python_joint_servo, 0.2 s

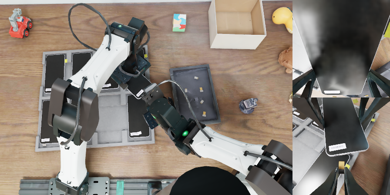R joints 50 85 34 12 12 10, 278 17 92, 65 43 -62, 55 -84 0, 11. L joints -25 123 104 -74 6 -68, 362 73 93, -8 -6 -99, 70 -72 -1, 76. Camera 18 15 885, 33 1 -94, 0 -100 -2
right.servo_j([0.868, 1.491, 0.591, 0.217, 0.211, 0.183])
right.gripper.move(0.011)
left.servo_j([-0.432, 2.146, 1.813, -1.289, 0.097, -1.181])
left.gripper.move(0.076)

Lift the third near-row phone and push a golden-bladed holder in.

right.gripper.move(0.000)
left.servo_j([-0.452, 2.145, 1.811, -1.289, 0.098, -1.190])
left.gripper.move(0.060)
